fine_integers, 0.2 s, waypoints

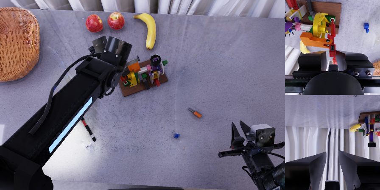R 256 -287 190, 91 9 -40, -10 99 0, 22. L 469 77 165, 53 3 -85, -33 93 -17, 14. Camera 156 -5 766, 34 -1 -94, -3 -100 0
25640,-28690,19010,-1018,19840,625,2232,46888,7722,16466,-4994,25419,-950,1397

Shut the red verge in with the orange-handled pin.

25679,-28728,19062,-922,19894,703,2138,46733,7615,16289,-4906,25610,-331,0
